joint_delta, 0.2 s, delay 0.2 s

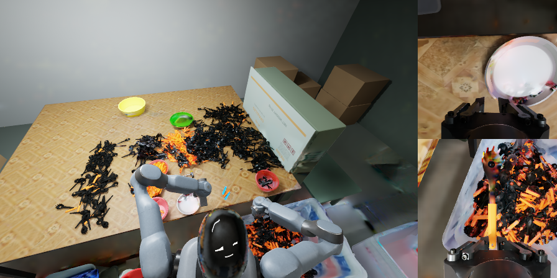R joints 4 30 -68 103 155 12 68, 380 -314 -1, 4 -14 -99, -78 -62 5, 13. L joints -44 -65 101 -104 13 11 57, 487 120 102, 32 14 -94, -27 96 5, 23. Camera -109 45 1310, 70 2 -71, 7 -100 3

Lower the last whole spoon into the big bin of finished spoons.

R389509556429503533432487 L516442491550546435454501
